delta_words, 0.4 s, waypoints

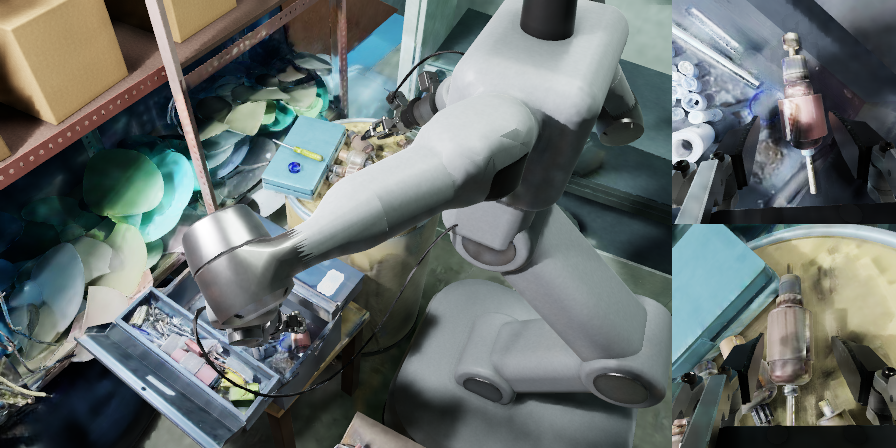R 96 876 1065, -55 74 39, 81 34 48, 55. L -98 1043 586, 21 92 33, 96 -25 10, 51. Camera 1109, 0 75 66, 100 0 0

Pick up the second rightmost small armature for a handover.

R left 5 down 10 near 1 tipaway 0 open 1 L left 14 up 57 near 9 tipaway 0 open 1
